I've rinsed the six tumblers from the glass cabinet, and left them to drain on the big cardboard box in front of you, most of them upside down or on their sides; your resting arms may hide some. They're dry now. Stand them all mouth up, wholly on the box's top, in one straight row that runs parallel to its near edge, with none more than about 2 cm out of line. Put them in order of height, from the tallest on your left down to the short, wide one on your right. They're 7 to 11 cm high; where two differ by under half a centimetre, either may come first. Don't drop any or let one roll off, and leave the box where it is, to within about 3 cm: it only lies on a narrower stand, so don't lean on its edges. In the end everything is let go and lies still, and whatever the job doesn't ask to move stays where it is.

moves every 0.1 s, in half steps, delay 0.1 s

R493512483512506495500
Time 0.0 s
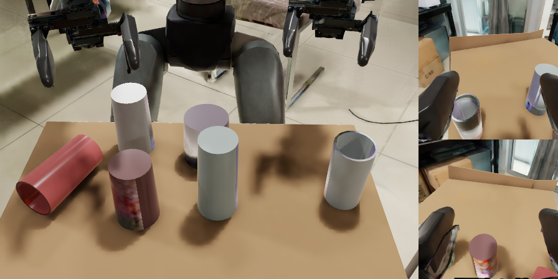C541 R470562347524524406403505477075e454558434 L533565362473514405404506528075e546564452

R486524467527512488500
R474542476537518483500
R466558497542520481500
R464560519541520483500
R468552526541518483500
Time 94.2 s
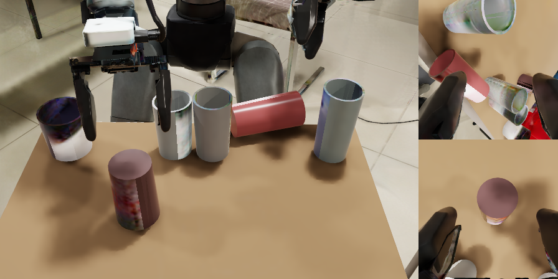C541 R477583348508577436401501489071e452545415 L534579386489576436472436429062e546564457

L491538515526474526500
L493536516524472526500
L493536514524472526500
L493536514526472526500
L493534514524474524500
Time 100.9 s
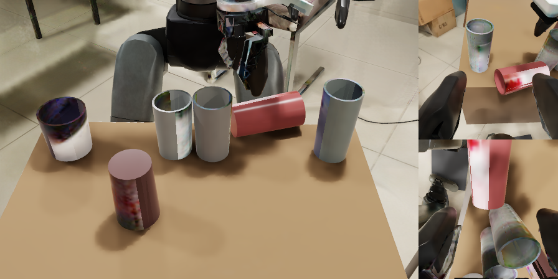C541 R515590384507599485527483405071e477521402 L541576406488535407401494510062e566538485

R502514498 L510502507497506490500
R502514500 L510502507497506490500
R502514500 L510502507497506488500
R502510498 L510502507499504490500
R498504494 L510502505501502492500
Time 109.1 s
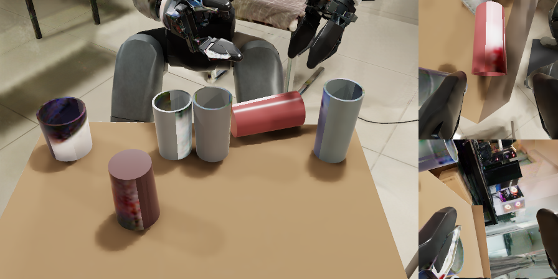C541 R510569384568495427478403487071e441545422 L534589397450576458476535591062e578537454

R498494498489496517500 L501522490505496486500
R498494496489498515500 L503518492505498488500
R498494496489498513500 L503516490503498490500
R500492496489496515500 L503514488503498490500
R498494496489496515500 L503514488503498490500
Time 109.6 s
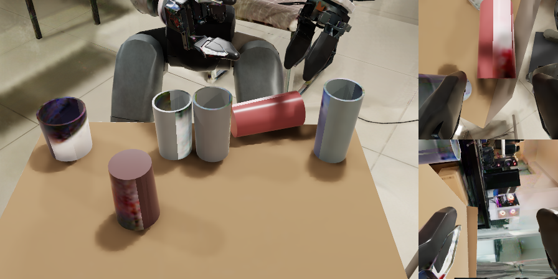C541 R510568384570497429490401494071e441543420 L533591393455580459477534591062e576541450

R498494496489496515500e494492498 L503514488503498490500
R498496496491498511500 L503512492501498492500
R498494494494500506500 L504508498500498494500
R497492492 L506504500
R497494492 L504502500
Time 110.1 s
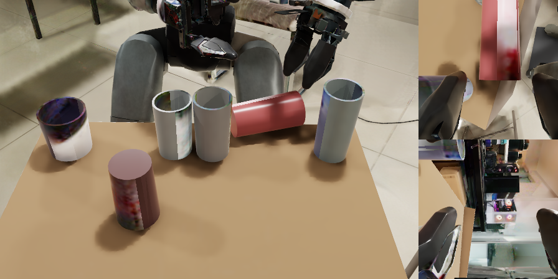C541 R510568385572499431496400498071e440542419 L533593392459582460476533591062e575542447

R498494494
R498496494
R498496494
R498496496
hold
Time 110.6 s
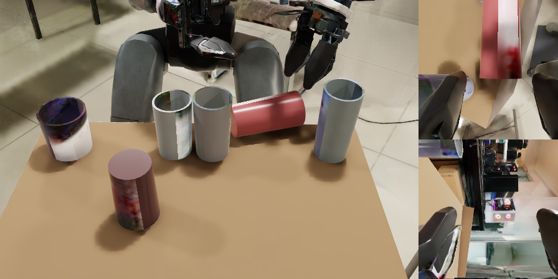C541 R510568384572498430497400499071e440542419 L533593392459582459477534591062e574543447

hold
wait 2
R494500500 L498496500503496488500
R486500501 L496492500506492476500
R480500500 L494490500508490469500
R482500501 L498496504508488471500
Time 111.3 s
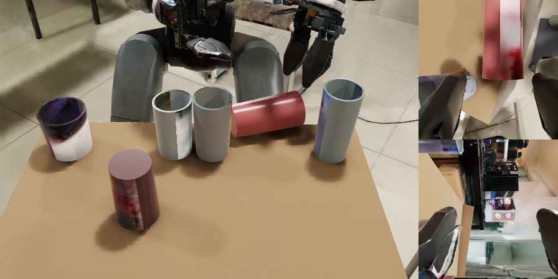C541 R507568383571498430497400500071e438541420 L532591391471587460478535591062e572543442

R484500503 L502500506508490475500
R486502503 L504500506508490477500
R484502503 L502496504506490476500
R484504503 L500496504506490476500
R488504501 L502498504505494484500
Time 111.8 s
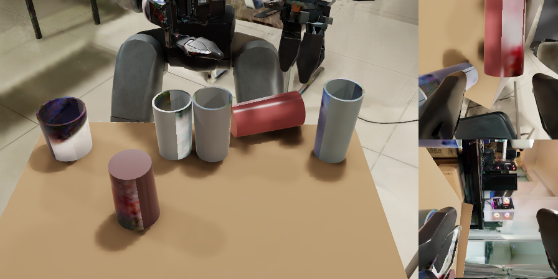C541 R504567383572498430497400500071e436539420 L531590391489592462478535591062e568544433

R494504504 L504502504505496490500
R496504502
R496504502
R498504502 L498498494
R498506502 L498496494
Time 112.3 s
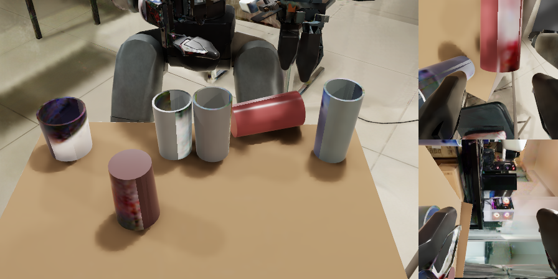C541 R504567384572498431496400500071e436539421 L532591392492593464477533591062e567544430

R498506502 L498498496
R498504500
hold
hold
hold
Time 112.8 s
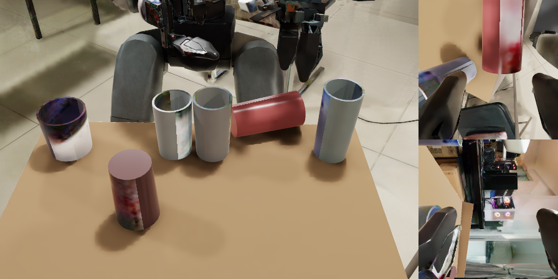C541 R504568384572498430496400499071e436539421 L532591392491593464478534591063e568544434

hold
L504504500495506514509
L508508501492510527509
L508506497489514537506
L499500488487516541500
L497498488485516543500
L499498490487514541500
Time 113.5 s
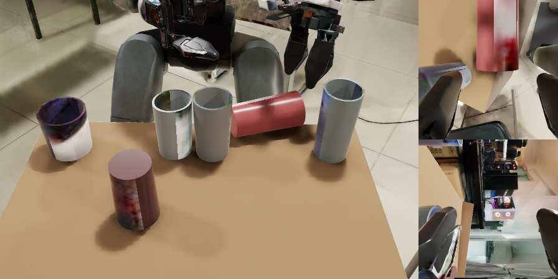C541 R504568384572498430496400499071e436539421 L534594393469587461478534591070e573543444

L499494492490510529500
L500496494490508529500
L504502498491510533500
L506502500494506528500
L504496496495502516500
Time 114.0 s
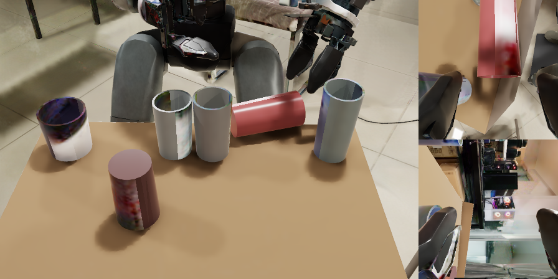C541 R504568384572498430496400499071e436539421 L535595392447574458478535591070e575542450

L500494500500500506500
hold
hold
hold
hold
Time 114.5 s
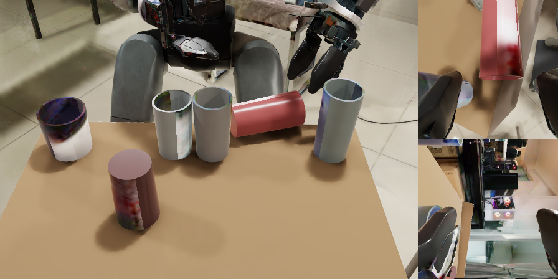C541 R504568384572498430496400499071e436539421 L535595392446573458477535591070e575542450

hold
hold
hold
hold
L490516493
L483532487
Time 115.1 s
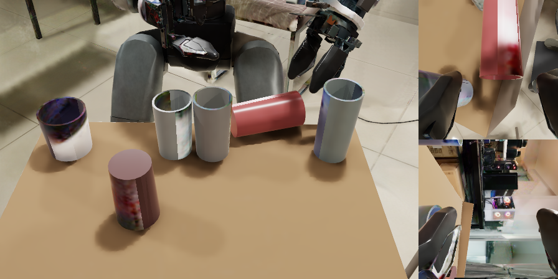C541 R504568384572498430496400499071e436539421 L534595391445573458476534591070e575543450

L487532489
L491532491500500498500
L491530491
L485528489
L491526491
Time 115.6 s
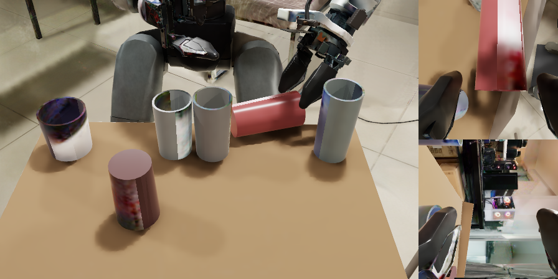C541 R504568384572498430496400499071e436539421 L531601389445573458475534591070e572547447

L494516494
L494514496
L492514493
L488516493
L490516493498500500500
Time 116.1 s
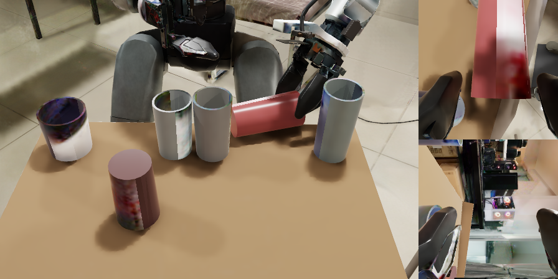C541 R504568384572498430496400499071e436539421 L530604388445573458475534591070e570549446

L492514495
L494508496
L496504498
L496502498
L494502498
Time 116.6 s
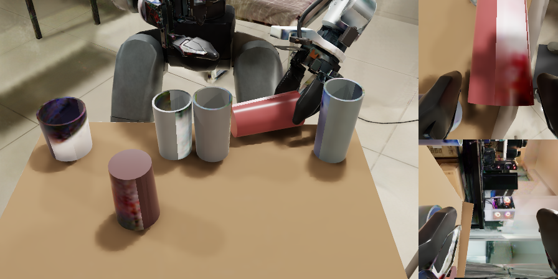C541 R504568384572498430496400499071e436539421 L529606388446572458475534591070e569550445

L496502498
hold
hold
hold
L498500500500500500460
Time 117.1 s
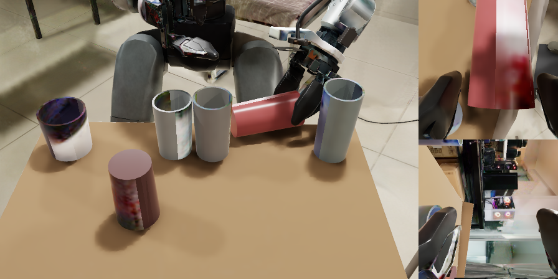C541 R504568384572498430496400499071e436539421 L529606387446572458475534591064e569550445

L498500500500500500460
L500500500500500500460
L500500500500500500460
L500500500500500500460
L500500500500500500460
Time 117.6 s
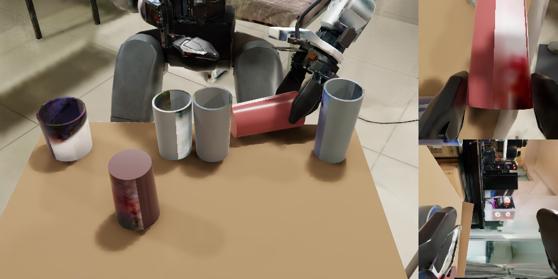C541 R504568384572498430496400499071e436539421 L529606387446572458475534591055e569550445

L500478500
L500456500
L498442500
L496444498
L496464500
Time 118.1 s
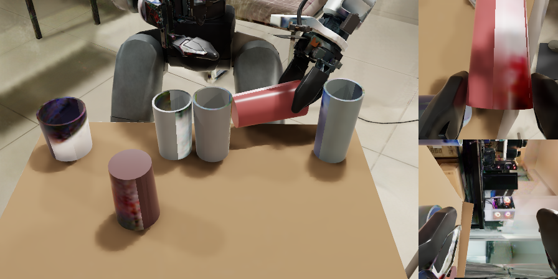C541 R504568384572498430496400499071e436539421 L529599387446573458476535591055e571547446

L498482500
L500492498
L502496498
L502496498
L502496498
hold
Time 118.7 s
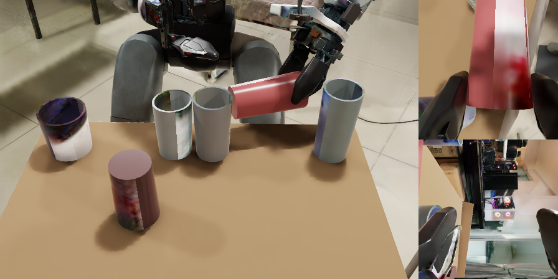C541 R504568384572498430496400499071e436539421 L529597387446573458476535591055e572546446

hold
hold
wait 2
R497494490508506495500 L500472502
R492486477517514487500 L500444502500502498490
R490478469523520482500 L500446504495510486490
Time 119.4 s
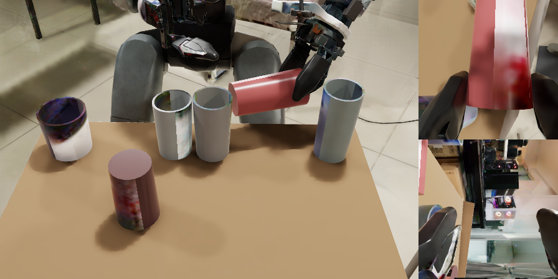C541 R503567381568500427493400494071e435539421 L530591388446573458477535591055e573544445

R488476467524522478500 L496460504490518475490
R486480467526522478500 L498478506484522467490
R483482465526524480500 L501486508485524463490
R483484465526522480500 L501492512485524463490
R481486464524522480500 L501492512485524463490
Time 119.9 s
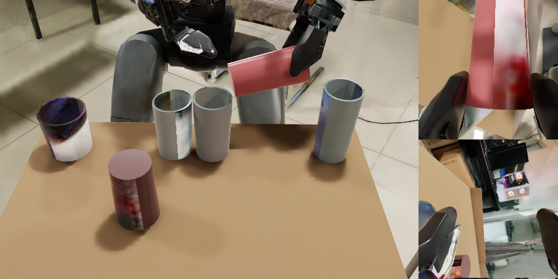C541 R500564375557505418478405479071e435539421 L529586389455580459499545589055e576539444

R479488464524522478500 L501494512485524463490
R479490464524522478500 L499492510483524463490
R479490464526522478500 L498490504483522463490
R480490466526522478500 L498488498483522463490
R478492466526524478500 L499488490483522465490
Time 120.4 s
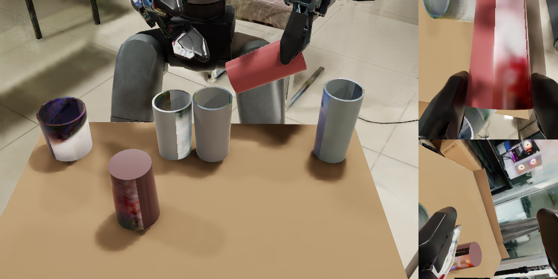C541 R496562367544514411461414467071e435539422 L528584391470585457527551581055e575537440

R478494466524524478500 L497490490485524465490
R476494466524522478500 L495490488485524465490
R475494464524522480500 L495488488483524465490
R471496464524524480500 L497488486483524463490
R473498464524524480500 L497488484483524463490
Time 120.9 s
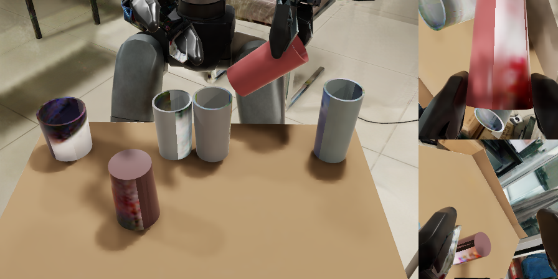C541 R491562361532525409443428460071e436540421 L527581389483586452555548568055e573537433

R471498464524524480500 L497488484483524465490e484506477
R471500464526524480500 L499490484483522465490e485506481
R473500464524524480500 L498488480481522464490
R473502464524524480500 L498486478479524464490
R473506466524524480500 L498486478481524462490
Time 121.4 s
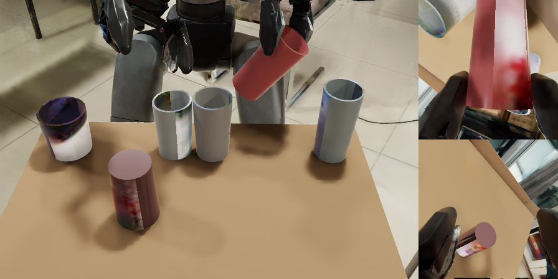C541 R486564354522538410427445459071e439541420 L526579386495583445577538551055e570536428

R472510468524524480500 L498486478481524462490
R474514472526524480500 L496486480481524464490
R474518474524524480500 L500488480481524464490
R478522478524522478500 L498488478483524465490
R479526482524522478500 L496488476483524465490
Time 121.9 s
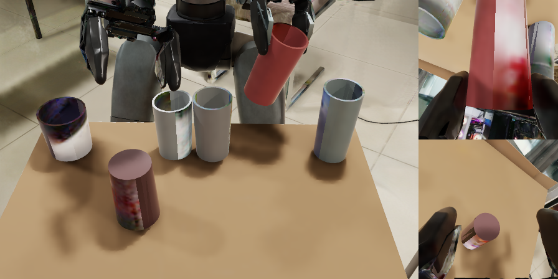C541 R481568348513552416414463464071e443543418 L526576383505576436593521532055e567535423

R485528487524522478500e527514494 L496488478481524464490
R489530491524524480500e529514494 L498488476481524464490
R488530495524524480500 L495502456484518473490
R482532497523524484500 L495516435489512481490
R492518497515516487500 L496514446493506491490
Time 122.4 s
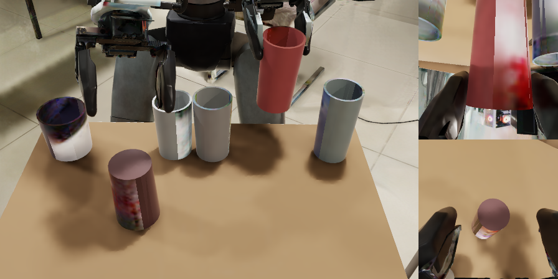C541 R479577347508566425405483475071e448545417 L524577375510568427599502515055e564534420

R496514498513512489500 L502526468494500496490
R496512498511510489500 L501536484
R500512498511510489500 L499538486494500498490e484518497
R500508498509510491500 L501530486494500498490e486512495
R502502498507506492500 L501520488494500500490
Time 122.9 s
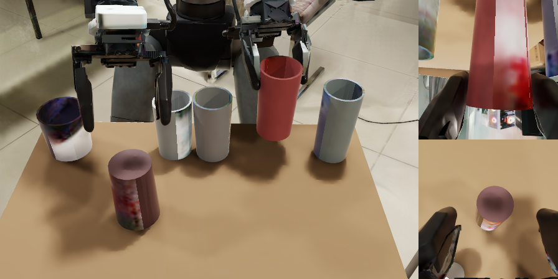C541 R478581348507572431402491482071e450546416 L525585373511569428599500515055e561537419

R500504498507506492500 L501514488492500499490
R500504498507506492500 L499512490494500500490
R502506498507508490500 L497512492
R504504496507506490500 L499510492
R502504496507506490500 L499510492494500500490
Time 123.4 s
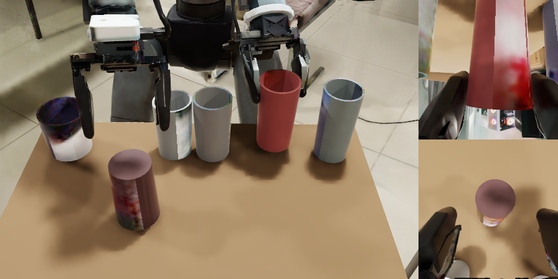C541 R477584348506576435401496486071e451546415 L525589373511568428599500516055e560539419

R502504496507506492500 L497510492494500500490
R506502498503504492500 L497506490494500500490
R506496496 L497500490494502500490
R506492496 L499494492494502500490
R506494496 L496494494
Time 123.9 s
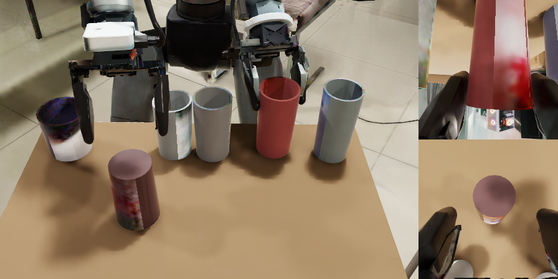C541 R476585348506577436401499489071e452545415 L525591373511568428599500516055e559540419

R506494498 L499494492
R506494498 L499494492
R504494498 L498494494
R504496498 L498496496
R502496498 L498496496
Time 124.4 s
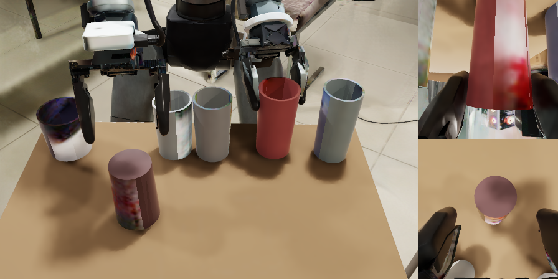C541 R477585348507577436401500489071e452545415 L525590372511567426599501515055e559540419

R502496498 L500498496
hold
hold
hold
hold
L498500500500500500514
